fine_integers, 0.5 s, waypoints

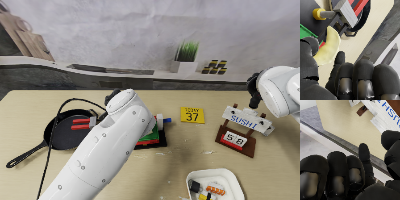R 528 -359 227, -7 -12 -99, -86 52 0, 28, tips -41 -144 186, -23 -178 186, -26 -129 97, -21 -133 86, 2 -125 79. L 521 131 155, -10 45 -89, 97 22 0, 40, tips -42 124 202, -21 170 198, -20 121 110, -9 124 99, -1 121 84. Camera 163 -12 615, 70 1 -72, 0 -100 -1
52822,-35884,22653,14839,-26285,1067,2845,-4078,-14358,18623,-2347,-17762,18607,-2560,-12920,9740,-2093,-13341,8631,200,-12481,7923,52092,13109,15453,-17034,-21402,-4221,4020,-4238,12394,20154,-2067,16972,19799,-2034,12123,10954,-872,12355,9892,-52,12148,8413

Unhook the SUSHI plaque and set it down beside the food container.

52810,-35896,22627,14852,-26288,1049,2785,-4080,-14328,18637,-2357,-17777,18613,-2560,-12920,9740,-2093,-13341,8630,200,-12481,7923,52313,12998,19060,-17083,-21499,-4217,4425,-4213,12417,20152,-2048,16945,19788,-2034,12123,10953,-871,12355,9894,-49,12146,8416
